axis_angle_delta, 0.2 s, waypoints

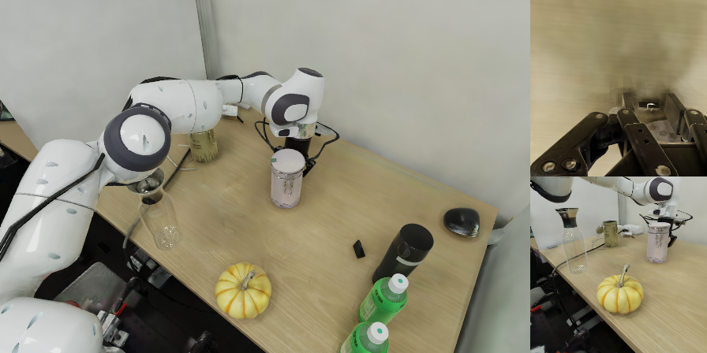R 701 -61 13, -22 -1 -98, 2 -100 0, 36. Camera 102 -364 779, 55 37 -75, 56 -83 0

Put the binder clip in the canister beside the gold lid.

position: -0.7 -0.1 0.0; rotation: 0.21 0.73 0.65 1.5; gripper: 3.5
